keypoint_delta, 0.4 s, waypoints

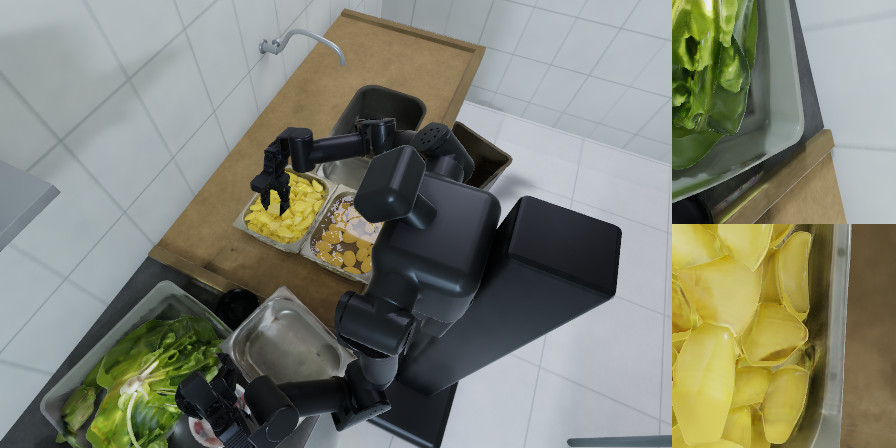R -221 1171 741, -13 95 -28, -92 -1 40, 52. L -350 1039 176, -55 57 62, 75 0 66, 103. Camera 1281, 0 86 50, 100 0 0

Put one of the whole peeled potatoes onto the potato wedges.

R499501500497499501506499498
